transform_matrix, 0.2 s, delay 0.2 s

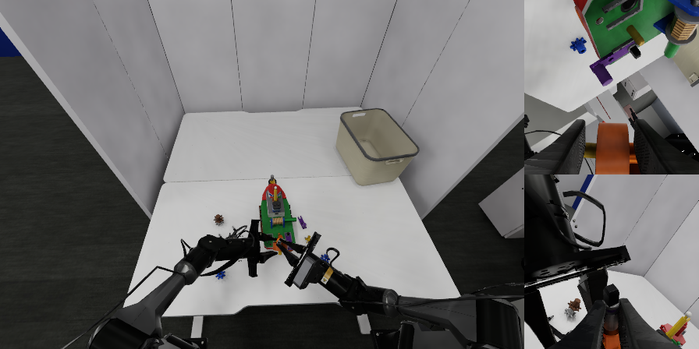R 239 19 280, 65 76 -1, 66 -56 50, 12. L 260 45 219, 26 -80 -54, 84 -9 53, 36. Camera -45 70 929, 65 0 -76, -3 -100 -3
right matrix: -0.380 0.659 0.649 0.239 0.332 -0.558 0.761 0.019 0.863 0.505 -0.008 0.280; gripper: 0.012
left matrix: 0.470 0.844 0.259 0.260 0.594 -0.085 -0.800 0.045 -0.653 0.529 -0.542 0.219; gripper: 0.036

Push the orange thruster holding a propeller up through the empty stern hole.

right matrix: -0.380 0.659 0.649 0.239 0.332 -0.557 0.761 0.020 0.863 0.505 -0.008 0.280; gripper: 0.000
left matrix: 0.470 0.841 0.269 0.264 0.600 -0.081 -0.796 0.046 -0.648 0.535 -0.542 0.219; gripper: 0.037
